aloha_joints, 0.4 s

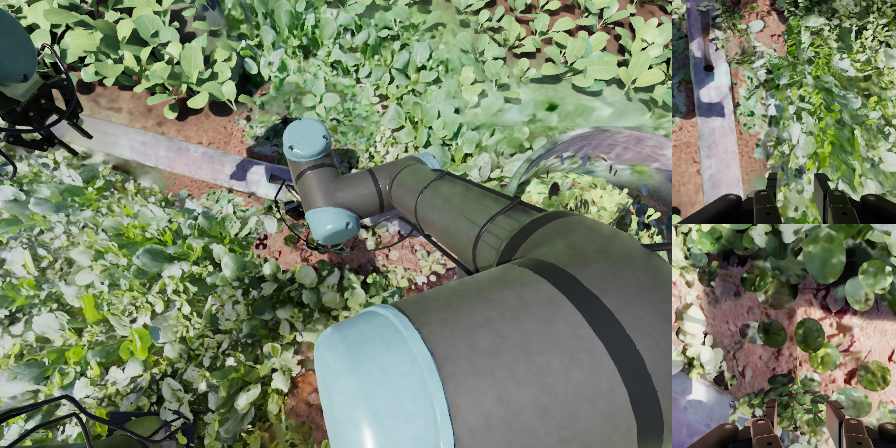R joints 110 -60 108 -137 -90 5, 494 13 346, -1 0 -100, -25 97 0, 44. L joints 94 -80 93 -98 -99 -61, 529 430 595, -7 -16 -99, -91 42 0, 34. Camera 166 -50 1135, 37 3 -93, 3 -100 -2
[1.635, -1.389, 1.619, -1.719, -1.728, -1.060, 0.38, 1.912, -1.053, 1.882, -2.393, -1.573, 0.094, 0.50]

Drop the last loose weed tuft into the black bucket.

[1.635, -1.389, 1.619, -1.719, -1.728, -1.060, 0.38, 1.913, -0.999, 1.895, -2.466, -1.575, 0.085, 0.50]
